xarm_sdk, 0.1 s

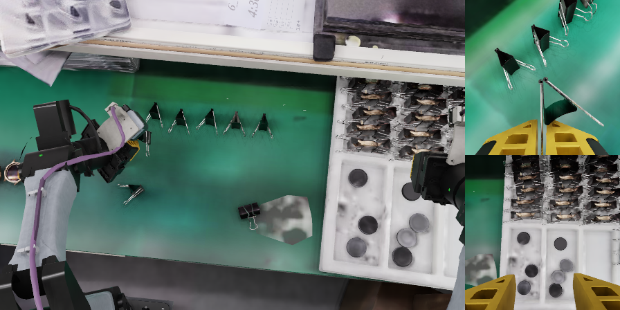R 274 -278 314, 51 -1 -86, 0 -100 1, 38. L 327 232 97, 47 -46 -75, -71 -70 -2, 2. Camera 57 10 1046, 27 3 -96, 10 -100 0
right.set_servo_cartesian([274.1, -277.6, 314.0, 179.2, -30.4, 0.5])
right.set_gripper_position(350)
left.set_servo_cartesian([326.8, 232.3, 97.3, -178.8, -41.2, -46.0])
left.set_gripper_position(18)

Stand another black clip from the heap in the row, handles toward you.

right.set_servo_cartesian([274.1, -277.6, 313.9, 179.2, -30.4, 0.3])
right.set_gripper_position(351)
left.set_servo_cartesian([379.4, 288.3, 68.8, -175.3, -37.2, -28.6])
left.set_gripper_position(0)
